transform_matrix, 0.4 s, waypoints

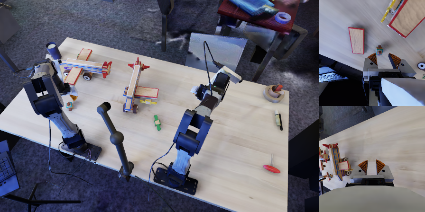R 422 -239 135, 51 36 -78, -1 -90 -43, 35. L 203 436 73, 1 0 -100, 58 -81 0, 57. Camera -246 -248 1037, 51 17 -85, 32 -95 0
right matrix: 0.862 -0.009 0.508 0.422 -0.225 -0.904 0.365 -0.239 0.455 -0.428 -0.781 0.135; gripper: 0.035
left matrix: 0.812 0.584 0.005 0.203 0.584 -0.812 -0.002 0.436 0.003 0.004 -1.000 0.073; gripper: 0.057

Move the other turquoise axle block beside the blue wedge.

right matrix: 0.861 -0.008 0.508 0.422 -0.224 -0.904 0.365 -0.239 0.456 -0.428 -0.780 0.135
left matrix: 0.799 0.601 0.003 0.199 0.601 -0.799 0.001 0.439 0.003 0.001 -1.000 0.067; gripper: 0.058
